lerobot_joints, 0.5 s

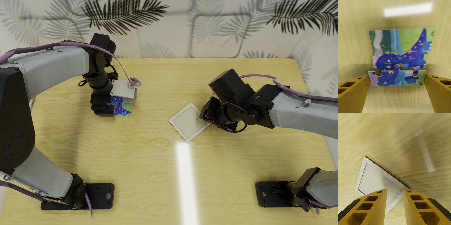R joints 42 91 46 -24 -5 64, 232 -81 33, 21 30 -93, -32 -88 -36, 24. L joints -12 103 63 -49 0 78, 301 244 28, 2 0 -100, -100 1 -2, 81. Camera 9 53 633, 37 -1 -93, -1 -100 1
{"right_j1.pos": 42.2, "right_j2.pos": 91.0, "right_j3.pos": 46.0, "right_j4.pos": -24.0, "right_j5.pos": -4.5, "right_j6.pos": 64.2, "right_grip.pos": 25, "left_j1.pos": -12.5, "left_j2.pos": 103.0, "left_j3.pos": 62.7, "left_j4.pos": -48.9, "left_j5.pos": -0.1, "left_j6.pos": 77.7, "left_grip.pos": 86}

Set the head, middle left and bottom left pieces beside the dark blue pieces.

{"right_j1.pos": 43.2, "right_j2.pos": 99.2, "right_j3.pos": 60.7, "right_j4.pos": -36.1, "right_j5.pos": -1.8, "right_j6.pos": 40.4, "right_grip.pos": 25, "left_j1.pos": -12.2, "left_j2.pos": 103.9, "left_j3.pos": 62.4, "left_j4.pos": -49.0, "left_j5.pos": 0.2, "left_j6.pos": 78.1, "left_grip.pos": 86}
